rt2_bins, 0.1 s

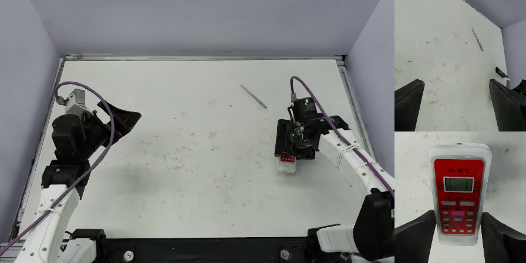R 275 -251 99, 39 2 -92, -13 -99 -8, 54. L 312 216 231, 88 -38 -29, -4 -67 74, 85. Camera -153 26 947, 51 0 -86, -1 -100 0

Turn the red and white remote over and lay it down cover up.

0 130 133 129 129 122 141 171 126 122 122 115 131 123 18
